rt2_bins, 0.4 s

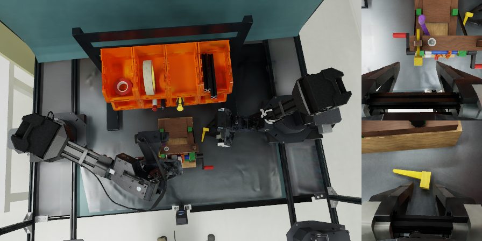R -15 -144 14, 6 70 -71, 99 -12 -3, 28. L -141 60 268, 37 -2 -93, -1 -100 2, 55. Camera -198 -10 1043, 22 -1 -98, -8 -100 0

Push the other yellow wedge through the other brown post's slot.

0 128 127 127 128 128 128 255 128 128 128 128 128 128 1
